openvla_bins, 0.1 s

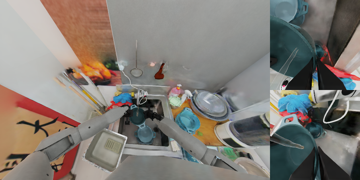R 102 248 839, -45 0 89, 89 -13 44, 10. L -60 270 812, 10 52 85, -99 6 8, 10. Base. Camera 1092, 0 -62 -79

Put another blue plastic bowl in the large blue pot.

130 130 130 127 129 127 0 129 126 128 129 129 128 70 128 128 128
